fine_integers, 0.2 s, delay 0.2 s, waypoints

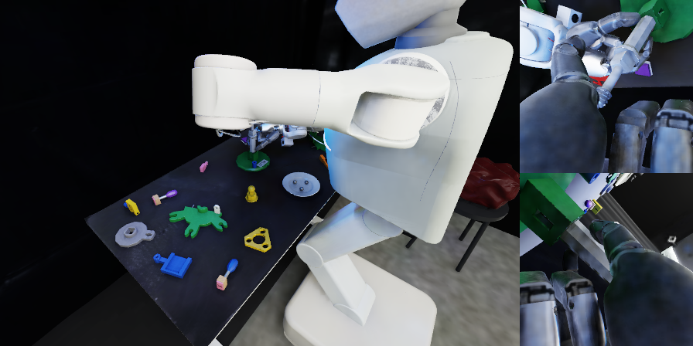R 508 -2 73, -1 86 -51, -100 -1 1, 28, tips -47 -75 201, -45 -112 201, -26 -76 100, -5 -78 93, 13 -85 83. L 494 42 181, -11 -38 -92, 99 8 -15, 96, tips -57 45 197, -61 158 196, -25 77 99, -4 79 94, 15 84 84. Camera -80 660 622, 51 -60 -62, -77 -64 0
50831,-229,7341,-15930,15935,9262,2815,-4687,-7541,20082,-4473,-11232,20061,-2566,-7552,10012,-465,-7779,9343,1342,-8465,8327,49448,4159,18134,19454,21672,-5389,9600,-5730,4466,19737,-6114,15770,19627,-2465,7665,9932,-438,7870,9428,1485,8409,8406

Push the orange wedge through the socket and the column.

50797,-1422,7291,-15970,15965,9222,3546,-4794,-7318,20145,-4570,-11500,20133,-2567,-7554,10010,-465,-7779,9343,1341,-8467,8325,49452,4162,18122,19449,21666,-5383,9600,-5730,4468,19738,-6117,15777,19624,-2464,7665,9933,-438,7870,9428,1485,8410,8405
